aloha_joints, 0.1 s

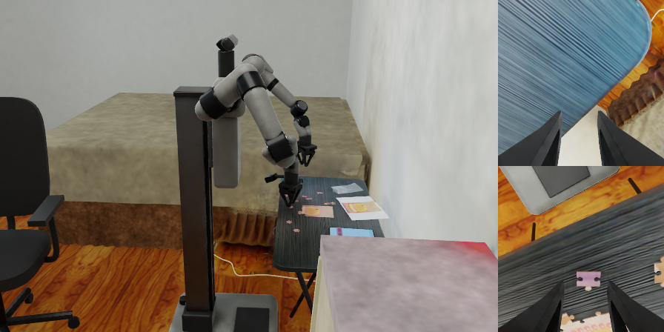R joints -38 29 -92 -113 -56 24 -72, 277 34 22, 0 -1 -100, 44 90 -1, 36. L joints -34 86 -59 -110 -45 -27 -45, 346 343 82, 1 0 -100, -58 81 -1, 30. Torso joints 649. Base. Camera 216 -1732 822, -6 94 -34, 100 6 0
[-0.586, 1.500, -1.035, -1.929, -0.787, -0.474, -0.779, 0.33, -0.658, 0.515, -1.613, -1.967, -0.969, 0.422, -1.257, 0.40, 0.649, 0.000, 0.000, 0.000]

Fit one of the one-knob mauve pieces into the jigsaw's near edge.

[-0.586, 1.500, -1.035, -1.929, -0.787, -0.474, -0.779, 0.33, -0.651, 0.506, -1.613, -1.949, -0.970, 0.417, -1.253, 0.41, 0.649, 0.000, 0.000, 0.000]
